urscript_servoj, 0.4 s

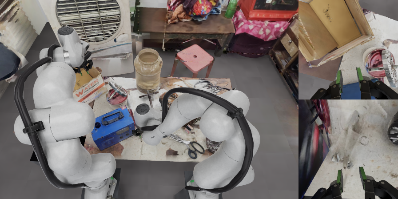R joints 7 15 42 -144 -23 154 55, 282 66 57, 0 0 -100, 26 -97 0, 38. L joints 12 -3 2 -118 2 124 -11, 563 441 335, 16 7 -98, 42 -91 0, 34. Camera -173 37 1170, 55 0 -83, 3 -100 2
servoj([0.1290, 0.2643, 0.7276, -2.5136, -0.4049, 2.6824, 0.9629]) # right
rq_move(143) # right
servoj([0.2051, -0.0560, 0.0310, -2.0538, 0.0418, 2.1692, -0.2001]) # left
rq_move(157) # left

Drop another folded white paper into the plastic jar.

servoj([0.1942, 0.3350, 0.6418, -2.5010, -0.5116, 2.7302, 1.0414]) # right
rq_move(156) # left
